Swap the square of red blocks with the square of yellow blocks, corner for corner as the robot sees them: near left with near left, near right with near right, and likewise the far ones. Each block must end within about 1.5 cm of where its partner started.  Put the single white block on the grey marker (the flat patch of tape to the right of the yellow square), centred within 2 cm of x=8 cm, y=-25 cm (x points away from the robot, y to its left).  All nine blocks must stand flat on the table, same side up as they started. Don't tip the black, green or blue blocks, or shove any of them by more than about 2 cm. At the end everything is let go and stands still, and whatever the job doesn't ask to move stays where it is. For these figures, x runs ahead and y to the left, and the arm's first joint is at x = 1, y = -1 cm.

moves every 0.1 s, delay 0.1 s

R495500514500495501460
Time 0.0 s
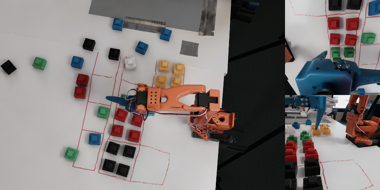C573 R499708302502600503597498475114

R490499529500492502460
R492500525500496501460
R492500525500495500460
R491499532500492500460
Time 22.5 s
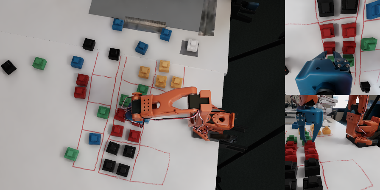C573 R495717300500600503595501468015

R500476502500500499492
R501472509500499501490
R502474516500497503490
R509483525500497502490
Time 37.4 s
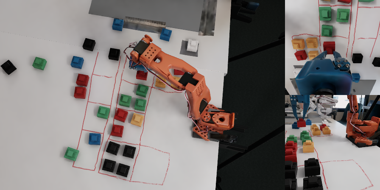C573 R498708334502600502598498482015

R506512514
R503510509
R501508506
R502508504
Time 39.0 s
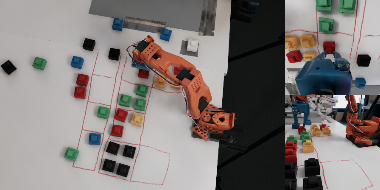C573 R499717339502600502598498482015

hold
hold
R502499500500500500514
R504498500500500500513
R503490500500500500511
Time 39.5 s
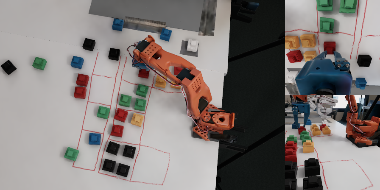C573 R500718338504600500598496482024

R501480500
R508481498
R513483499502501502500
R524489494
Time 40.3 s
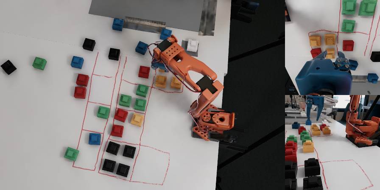C573 R516710333503600500598497480027

R524502491501502501500
R514501495
R511503496
R510505496
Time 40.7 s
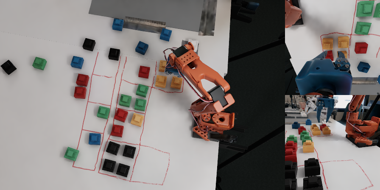C573 R524712330503600500598497479027

R509505496
R505502498
R501503500
R499505501
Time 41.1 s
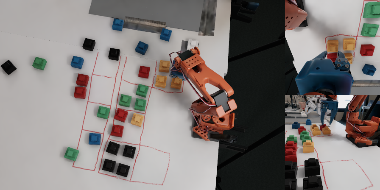C573 R526713329503600500598498479027

R500507500
R500507500
R500507500
R500507499
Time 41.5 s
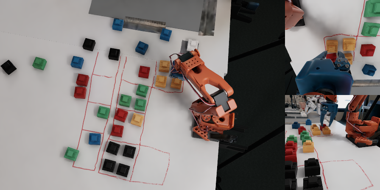C573 R526716330502600502598499479027

R501504499
hold
hold
hold
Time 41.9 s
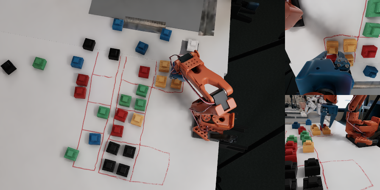C573 R526717330502600502598499479027

R498500500499500500479
R496500500499500500479
R496499501500500500487
R496500500500501500492
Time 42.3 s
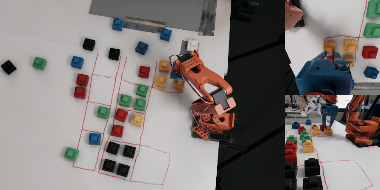C573 R526717330502600501598498479015

R497487500500501500492
R498473500500500500492
R491471498
R487475495503500502490
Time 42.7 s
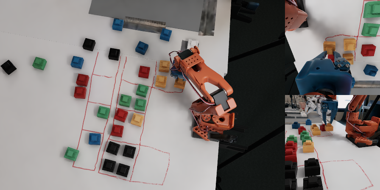C573 R526711329504600498597496477015

R479484486
R472490480502499501490
R477494483502497501490
R479495482502497502490
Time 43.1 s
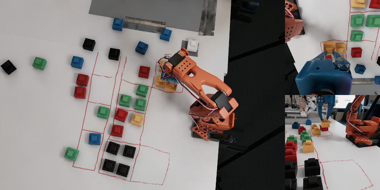C573 R517707323503600501597497477015

R476496476
R478496478
R480498478
R478498473
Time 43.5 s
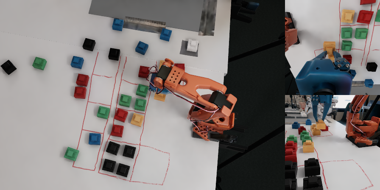C573 R509706315502600502597498476015

R480498475
R481499475500497501490
R480499471
R482499472
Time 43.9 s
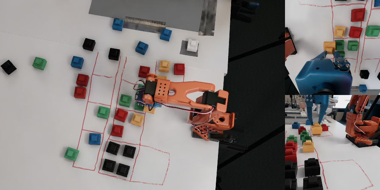C573 R501706304502600503597498477015

R484501472500498502490
R483502468
R484502470
R488507477
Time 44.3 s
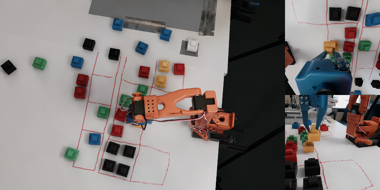C573 R495707294502600503598499479015

R492511483
R494511486
R497510490
R498508494
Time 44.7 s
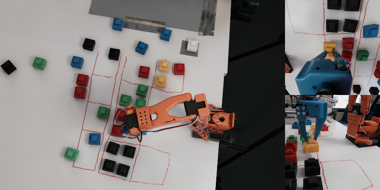C573 R492712289500600503598500479015

R499507497
R501508497
R500507496
R500507497
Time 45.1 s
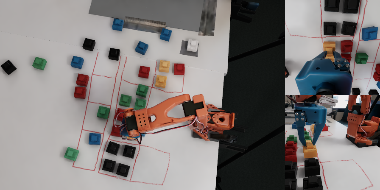C573 R491715289500600503598501479015

R501507497
R501505497
R501502497
R501500497
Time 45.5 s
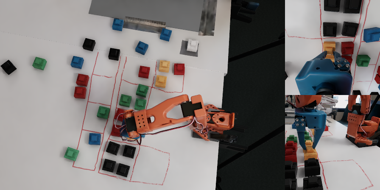C573 R492717289500600503598501479015

R500500497
R500500496
R500499496
R500499498
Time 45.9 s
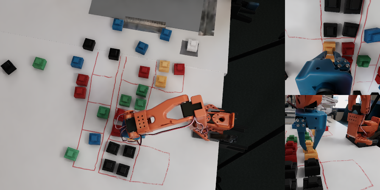C573 R492717288500600503598501479015

hold
hold
R502498499500499501514
R504498498500499500513
R503490499500500500511
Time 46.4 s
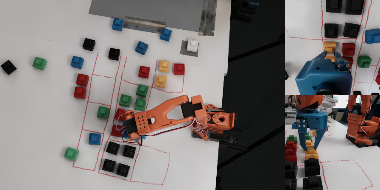C573 R493717288501600503598500480024

R501481500
R500482508
R497485515
R498489526
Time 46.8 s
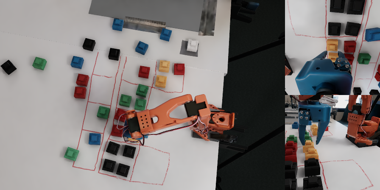C573 R494712289502600503598498482027

R498491535
R500494529
R502496529500501500500
R503497535
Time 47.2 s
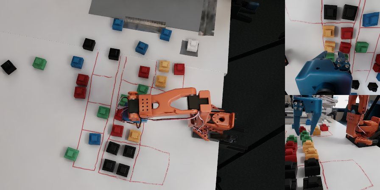C573 R493710301501600503598499483027

R503497529
R504498529500501500500
R505498535
R505498530
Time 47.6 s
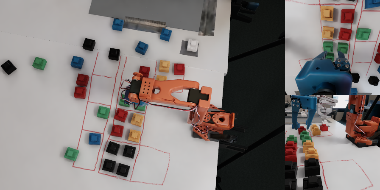C573 R495709313500600503598500483027

R506500529500501499500
R508501534
R508501529499501499500
R509502528
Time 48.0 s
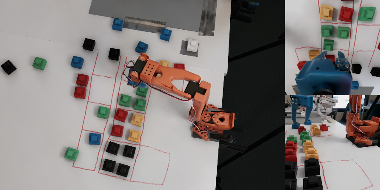C573 R497710324501600502598499482027

R509503530
R510503528
R507501516
R506503512
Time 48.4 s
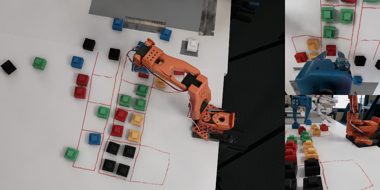C573 R499711334501600502598499482027

R506506513
R506506514
R503503510
R501504505500500500500
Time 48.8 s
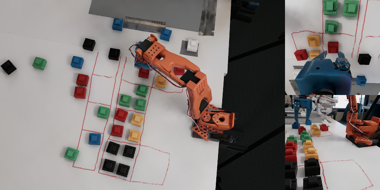C573 R501713337503600501598497482027

R501506504
R501507504
R502508503
R502507502
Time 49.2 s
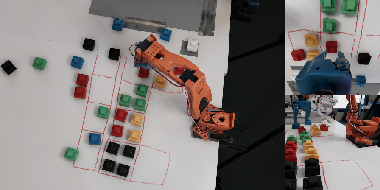C573 R500715338501600502598499482027

R503508502
R503505502
R503503501
R503501502
